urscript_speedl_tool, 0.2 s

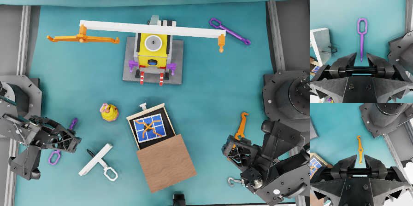R 267 660 13, 22 86 46, 90 0 -44, 26. L -280 738 47, 2 100 3, -90 0 44, 36. Camera 778, 0 98 20, 100 0 0

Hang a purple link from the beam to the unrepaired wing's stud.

speedl(in_tool([0.000, 0.000, 0.000, 0.00, 0.00, 0.00]), a=5) # right
rq_move(149) # right
speedl(in_tool([0.003, 0.003, 0.027, 0.00, 0.00, 0.00]), a=5) # left
rq_move(107) # left
